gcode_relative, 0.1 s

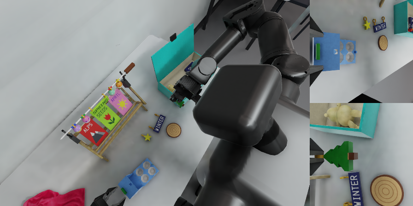R 305 -198 172, 33 2 -94, -7 100 0, 5. L 238 324 164, -13 -74 -66, -99 17 0, 47. Camera 135 202 989, 26 -35 -90, -81 -58 0

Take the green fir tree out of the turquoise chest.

T1 G91 G1 X-4.4 Y24.8 Z-8.4 A0.1 B0.2 C1.1 S0.0
T2 G91 G1 X0.0 Y0.0 Z0.0 A0.0 B0.0 C0.0 S47.1
